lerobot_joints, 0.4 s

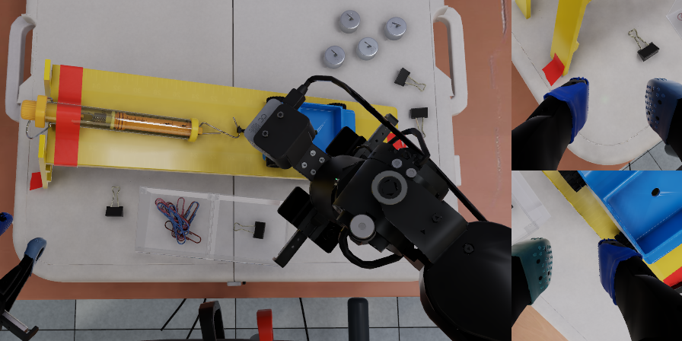R joints 33 33 -59 85 38 8 -53, 276 -82 87, 18 18 -97, 79 -62 3, 26. L joints 19 -46 10 89 -27 -24 -1, 222 217 94, 61 -41 -68, -56 -83 0, 37. Camera 204 -35 638, 16 3 -99, 1 -100 -2
{"right_j1.pos": 32.7, "right_j2.pos": 33.4, "right_j3.pos": -58.5, "right_j4.pos": 84.8, "right_j5.pos": 38.2, "right_j6.pos": 8.4, "right_j7.pos": -53.0, "right_grip.pos": 27, "left_j1.pos": 19.3, "left_j2.pos": -45.6, "left_j3.pos": 10.3, "left_j4.pos": 89.3, "left_j5.pos": -27.2, "left_j6.pos": -23.8, "left_j7.pos": -0.6, "left_grip.pos": 37}

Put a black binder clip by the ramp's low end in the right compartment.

{"right_j1.pos": 32.3, "right_j2.pos": 36.7, "right_j3.pos": -51.3, "right_j4.pos": 77.4, "right_j5.pos": 42.1, "right_j6.pos": 4.0, "right_j7.pos": -47.3, "right_grip.pos": 26, "left_j1.pos": 19.3, "left_j2.pos": -45.6, "left_j3.pos": 10.3, "left_j4.pos": 89.3, "left_j5.pos": -27.2, "left_j6.pos": -23.8, "left_j7.pos": -0.6, "left_grip.pos": 37}
